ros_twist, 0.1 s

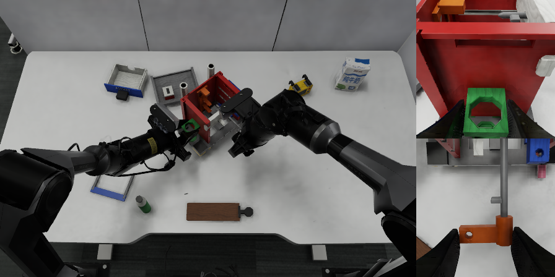R 312 -68 145, 20 18 -96, 67 -74 0, 44. L 367 72 94, 58 -65 -49, -75 -66 0, 32. Camera -14 16 840, 43 1 -90, 2 -100 0

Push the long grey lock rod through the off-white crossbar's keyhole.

right_twist: {linear: {x: 0.021, y: 0.022, z: 0.002}, angular: {x: 0.00, y: 0.00, z: 0.00}}
right_gripper: {position: 0.000}
left_twist: {linear: {x: 0.000, y: 0.000, z: 0.000}, angular: {x: 0.00, y: 0.00, z: 0.00}}
left_gripper: {position: 0.000}
